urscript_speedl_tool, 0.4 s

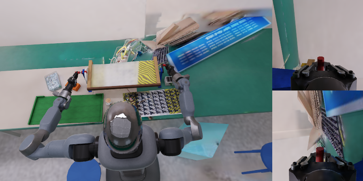R 262 1075 838, -32 33 89, 2 94 -34, 22. L -498 1033 726, 25 0 97, 0 -100 0, 18. Camera 1245, 0 88 47, 100 0 0

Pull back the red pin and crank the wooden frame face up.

speedl(in_tool([-0.018, -0.059, -0.046, 0.00, 0.00, 0.00]), a=5) # right
rq_move(254) # right
speedl(in_tool([0.000, 0.000, 0.000, 0.00, 0.00, 0.00]), a=5) # left
rq_move(255) # left
